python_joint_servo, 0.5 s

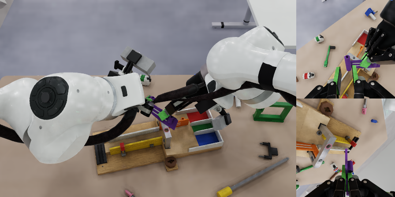R joints -102 3 133 -124 50 131 138, 449 -5 175, -8 67 -74, -67 51 54, 4. L joints -48 -22 11 -145 17 167 -12, 454 55 236, 54 -42 -73, -60 -80 2, 27. Camera -13 47 836, 62 -1 -79, -2 -100 0
right.servo_j([-1.780, 0.044, 2.322, -2.165, 0.878, 2.280, 2.404])
right.gripper.move(0.004)
left.servo_j([-0.839, -0.390, 0.197, -2.535, 0.304, 2.915, -0.211])
left.gripper.move(0.027)

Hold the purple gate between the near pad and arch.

right.servo_j([-1.881, 0.302, 2.315, -2.213, 0.463, 2.183, 2.231])
right.gripper.move(0.000)
left.servo_j([-0.851, -0.288, 0.156, -2.268, 0.170, 2.493, -0.363])
